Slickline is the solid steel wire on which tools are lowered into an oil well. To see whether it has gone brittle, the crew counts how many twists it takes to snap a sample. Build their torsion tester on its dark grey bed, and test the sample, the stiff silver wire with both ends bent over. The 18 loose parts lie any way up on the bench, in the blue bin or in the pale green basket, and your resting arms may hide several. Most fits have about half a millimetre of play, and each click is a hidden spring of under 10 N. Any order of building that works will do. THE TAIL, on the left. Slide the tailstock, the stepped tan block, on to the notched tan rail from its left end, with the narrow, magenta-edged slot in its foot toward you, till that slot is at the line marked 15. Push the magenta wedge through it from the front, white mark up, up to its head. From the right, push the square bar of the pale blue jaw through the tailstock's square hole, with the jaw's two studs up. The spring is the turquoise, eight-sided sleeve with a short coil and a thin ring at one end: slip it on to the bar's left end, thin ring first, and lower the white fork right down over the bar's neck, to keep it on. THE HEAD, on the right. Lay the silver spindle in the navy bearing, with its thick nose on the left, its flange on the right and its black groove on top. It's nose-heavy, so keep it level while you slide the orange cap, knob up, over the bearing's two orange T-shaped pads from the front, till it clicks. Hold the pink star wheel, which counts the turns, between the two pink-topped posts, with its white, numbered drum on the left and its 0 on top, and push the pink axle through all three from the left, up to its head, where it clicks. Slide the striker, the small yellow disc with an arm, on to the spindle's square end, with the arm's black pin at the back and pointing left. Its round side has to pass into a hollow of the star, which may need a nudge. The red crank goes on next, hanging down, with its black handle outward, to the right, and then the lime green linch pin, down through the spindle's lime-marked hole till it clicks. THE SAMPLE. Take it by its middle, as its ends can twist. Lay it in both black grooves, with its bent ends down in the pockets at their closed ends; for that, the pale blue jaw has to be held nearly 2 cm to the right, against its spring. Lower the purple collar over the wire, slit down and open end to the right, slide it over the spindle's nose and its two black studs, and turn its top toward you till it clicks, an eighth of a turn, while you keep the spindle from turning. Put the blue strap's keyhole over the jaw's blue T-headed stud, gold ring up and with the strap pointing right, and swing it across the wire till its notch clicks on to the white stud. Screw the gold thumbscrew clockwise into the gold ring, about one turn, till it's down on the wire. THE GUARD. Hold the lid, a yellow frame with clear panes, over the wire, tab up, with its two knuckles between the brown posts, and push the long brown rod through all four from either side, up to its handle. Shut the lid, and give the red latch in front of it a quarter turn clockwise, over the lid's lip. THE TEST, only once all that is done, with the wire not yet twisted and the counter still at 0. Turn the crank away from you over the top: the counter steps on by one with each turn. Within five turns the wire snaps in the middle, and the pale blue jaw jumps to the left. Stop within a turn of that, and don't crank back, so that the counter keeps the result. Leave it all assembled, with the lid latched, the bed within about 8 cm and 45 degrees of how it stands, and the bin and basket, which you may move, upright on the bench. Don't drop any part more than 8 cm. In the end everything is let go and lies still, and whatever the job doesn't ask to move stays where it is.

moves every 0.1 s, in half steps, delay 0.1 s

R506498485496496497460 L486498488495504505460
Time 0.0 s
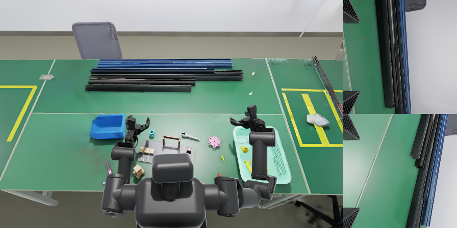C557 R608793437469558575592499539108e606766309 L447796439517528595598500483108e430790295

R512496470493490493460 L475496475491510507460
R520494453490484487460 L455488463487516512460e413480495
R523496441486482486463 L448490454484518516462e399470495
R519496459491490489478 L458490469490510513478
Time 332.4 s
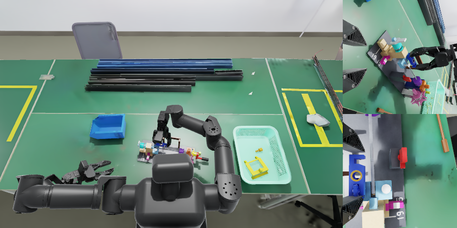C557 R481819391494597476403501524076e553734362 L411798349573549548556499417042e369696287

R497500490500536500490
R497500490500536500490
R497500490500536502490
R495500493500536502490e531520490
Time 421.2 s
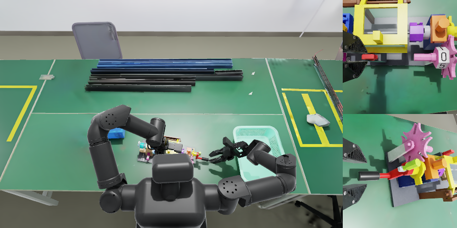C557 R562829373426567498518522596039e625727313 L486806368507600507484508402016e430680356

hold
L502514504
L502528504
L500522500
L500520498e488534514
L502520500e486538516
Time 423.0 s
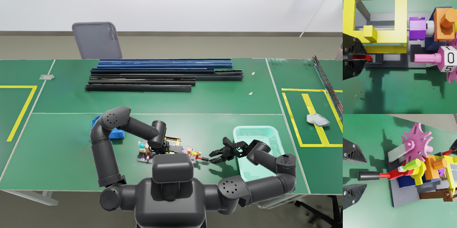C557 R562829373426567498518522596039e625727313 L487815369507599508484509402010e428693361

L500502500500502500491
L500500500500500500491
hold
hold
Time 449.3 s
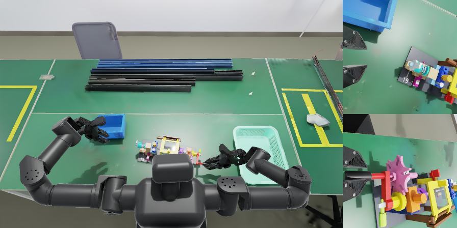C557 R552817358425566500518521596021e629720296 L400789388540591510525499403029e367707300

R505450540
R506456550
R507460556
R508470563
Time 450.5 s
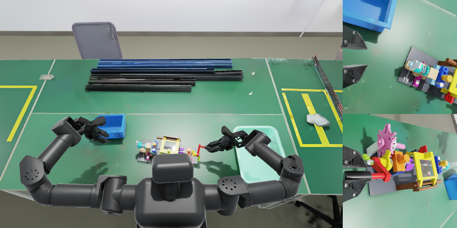C557 R557811384425566501519520596021e626725309 L400789388540591510525499403029e367707300

R499544524
R498546514
R499548508e488536514
R498548498e489534507
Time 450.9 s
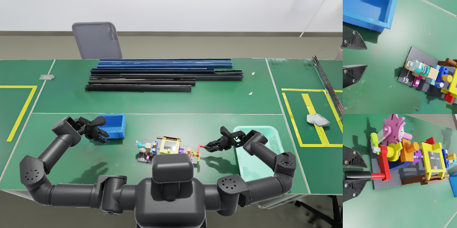C557 R557820387425567501519519596021e624730315 L400789388540591510525499403029e367707300

R495548489
R493544481
R492540473
R491532465
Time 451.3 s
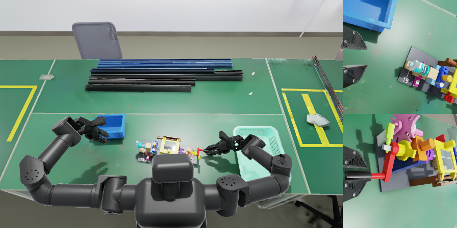C557 R557830384425566501519519596021e622735315 L400789388540591510525499403029e367707300

R491528461
R491518459
R491510461
R494504467
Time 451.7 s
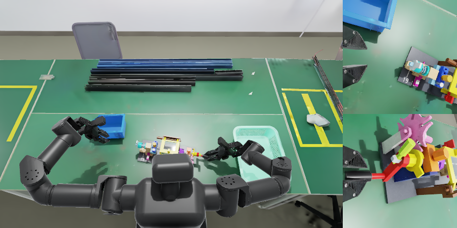C557 R555835377425566501519519596021e623735313 L400789388540591510525499403029e367707300

R496500482
R496498486
R496496486
R496496484
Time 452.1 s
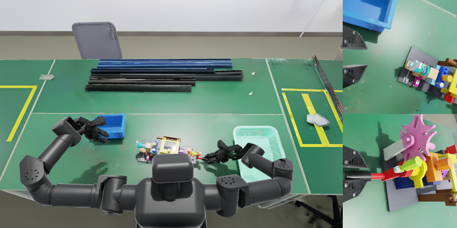C557 R554835372425566501519519596021e624734310 L400789388540591510525499403029e367707300

R496496486
R499496492
R499494492
R499494490
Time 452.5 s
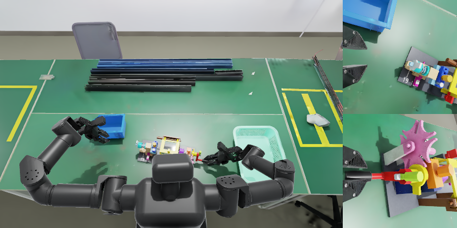C557 R554835370425566501519520596021e625733309 L400789388540591510525499403029e367707300

R499494490
R499494496
hold
R501498504
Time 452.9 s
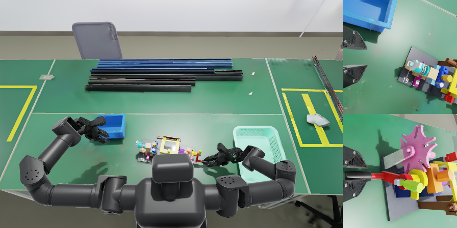C557 R554835368425566501518520596021e625732308 L400789388540591510525499403029e367707300

R501498504
R501498504
R501498504
R501498504
R501498504
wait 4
R502500500
R502500500500500500520
R500500500500500500520
R500500500500500500518
R498500498500500500507
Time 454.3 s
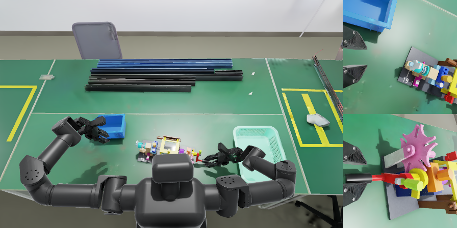C557 R554834368425566501519519596035e625732308 L400789388540591510525499403029e367707300

hold
hold
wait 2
R512490498
R524480499
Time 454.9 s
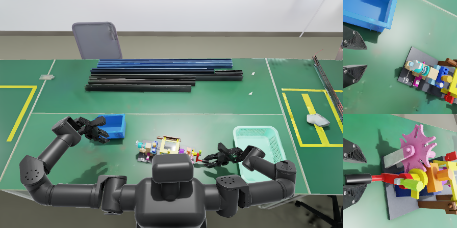C557 R554834368425566501519520596039e625732307 L400789388540591510525499403029e367707300

R539464503
R545456506
R551452506
R551454506
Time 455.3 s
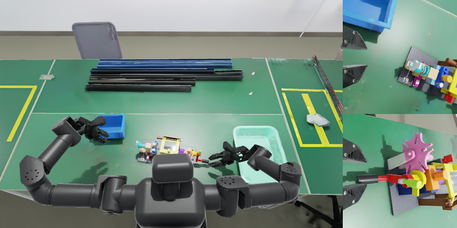C557 R562828367425566501519520596039e627727304 L400789388540591510525499403029e367707300

R539440505
R527426507
R519418506
R517418506
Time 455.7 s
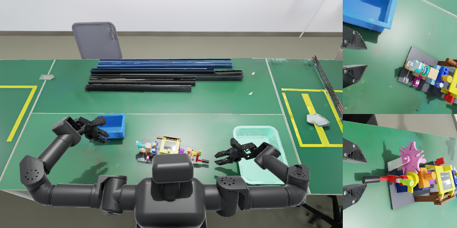C557 R569816367425566501519520596039e629721298 L400789388540591510525499403029e367707300

R511448505
R503480506
hold
hold
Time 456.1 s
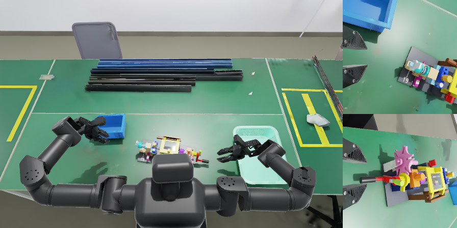C557 R571807368425566501519520596039e629717294 L400789388540591510525499403029e367707300

hold
hold
hold
hold
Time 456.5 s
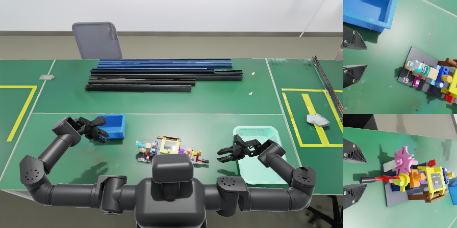C557 R571807368425566501519519596039e629717294 L400789388540591510525499403029e367707300

hold
hold
hold
hold
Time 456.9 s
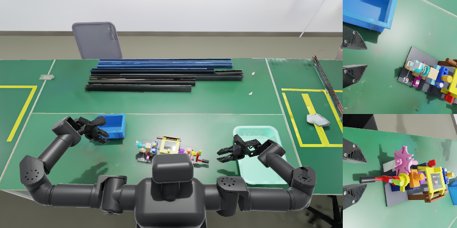C557 R571807368425566501519519596039e629717294 L400789388540591510525499403029e367707300

hold
hold
hold
hold
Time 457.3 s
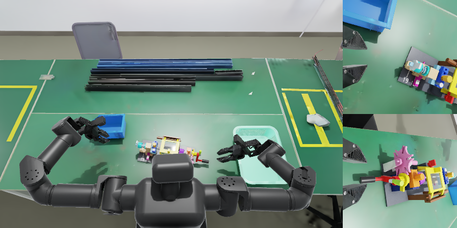C557 R571807368425566501519519596039e629717294 L400789388540591510525499403029e367707300

done
